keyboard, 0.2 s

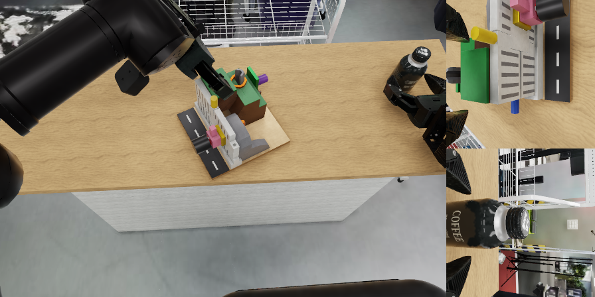R 467 679 556, -5 26 96, 100 0 5, 84. L -3 591 467, 43 87 23, -47 0 88, 85. Camera 827, 0 89 45, 100 0 0

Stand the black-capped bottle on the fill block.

R> d1 w2 L> a2 r5 s1
